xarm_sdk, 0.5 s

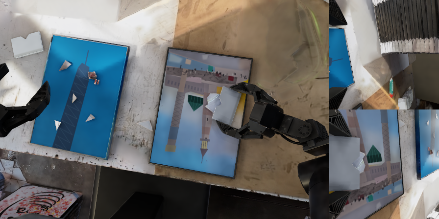R 267 -246 31, 22 73 -64, 97 -25 5, 94. L 266 207 226, 83 -20 -53, -25 -97 -2, 103. Camera 188 -178 850, 5 11 -99, 14 -98 -10
right.set_servo_cartesian([266.9, -246.4, 31.4, 175.3, -49.7, 79.2])
right.set_gripper_position(776)
left.set_servo_cartesian([266.2, 206.6, 226.0, -178.3, -58.3, -15.8])
left.set_gripper_position(850)

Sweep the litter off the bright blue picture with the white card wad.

right.set_servo_cartesian([258.6, -160.6, 32.9, 175.5, -53.7, 88.0])
right.set_gripper_position(443)
left.set_servo_cartesian([248.3, 173.5, 196.3, -149.4, -64.7, -64.5])
left.set_gripper_position(843)
